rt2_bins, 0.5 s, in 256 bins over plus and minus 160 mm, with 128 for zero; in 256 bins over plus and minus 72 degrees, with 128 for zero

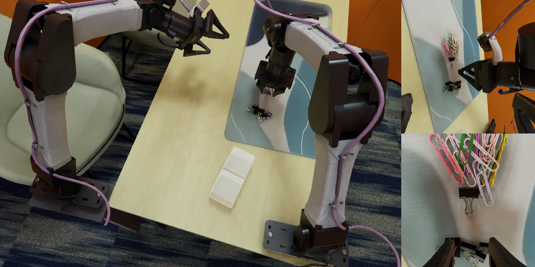R 406 -170 55, 0 -2 -100, -14 -99 2, 29. L 446 12 175, 18 -85 -49, -13 -52 85, 90. Camera -89 -66 707, 43 9 -90, 22 -98 0

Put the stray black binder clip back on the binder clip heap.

0 131 129 101 128 128 128 190 128 128 128 128 128 128 0
